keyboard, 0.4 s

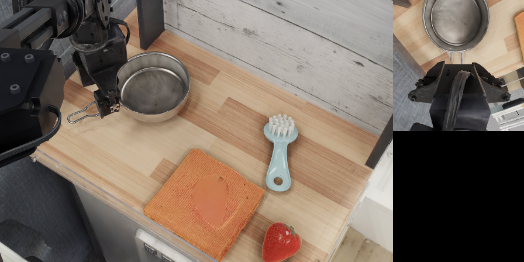R -115 537 381, -2 100 -2, 48 -1 -88, 43. Camera 596, 0 85 52, 100 0 0

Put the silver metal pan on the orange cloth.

> x1
